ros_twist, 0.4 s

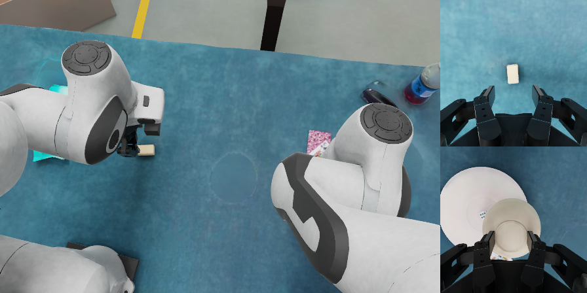R 289 -194 114, -8 -1 -100, -27 96 1, 46. L 317 234 110, 0 1 -100, -98 -21 0, 54. Camera 81 -21 891, 31 8 -95, 24 -97 0

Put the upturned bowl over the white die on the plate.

right_twist: {linear: {x: -0.018, y: -0.085, z: -0.021}, angular: {x: 0.00, y: -0.01, z: -0.04}}
right_gripper: {position: 0.006}
left_twist: {linear: {x: -0.003, y: -0.004, z: -0.028}, angular: {x: 0.00, y: 0.00, z: 0.03}}
left_gripper: {position: 0.054}
